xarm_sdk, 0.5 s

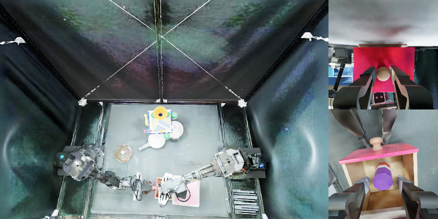R -161 -30 88, 0 0 -100, 97 -25 0, 46. L -157 39 53, -7 -95 -32, 100 -7 0, 21. Camera -188 -37 1241, 41 1 -91, 1 -100 -1
right.set_servo_cartesian([-161.4, -29.7, 88.0, -179.8, 0.0, 75.6])
right.set_gripper_position(665)
left.set_servo_cartesian([-157.2, 39.4, 53.1, 179.5, 71.4, 85.3])
left.set_gripper_position(308)

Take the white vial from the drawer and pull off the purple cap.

right.set_servo_cartesian([-161.1, -30.5, 88.3, -179.8, -0.1, 75.6])
right.set_gripper_position(295)
left.set_servo_cartesian([-157.2, 39.3, 53.1, 179.7, 71.4, 85.5])
left.set_gripper_position(180)
